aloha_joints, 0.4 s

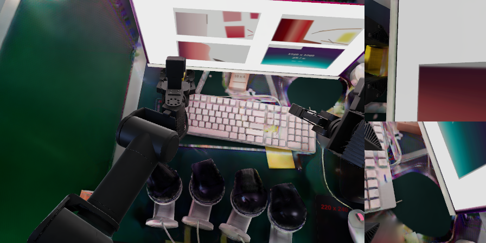R joints -19 -28 10 -90 -78 54 -37, 559 -246 49, 58 16 -80, -16 -94 -30, 107. L joints -31 4 -30 -58 31 18 28, 670 129 21, 85 6 -52, 7 -100 0, 51. Camera 182 57 839, 37 5 -93, 12 -99 0
[-0.537, 0.075, -0.527, -1.013, 0.536, 0.317, 0.480, 0.47, -0.326, -0.488, 0.167, -1.567, -1.355, 0.949, -0.649, 1.00]

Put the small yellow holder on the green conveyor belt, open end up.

[-0.543, 0.084, -0.545, -1.012, 0.550, 0.315, 0.486, 0.29, -0.326, -0.488, 0.167, -1.567, -1.355, 0.949, -0.649, 1.00]
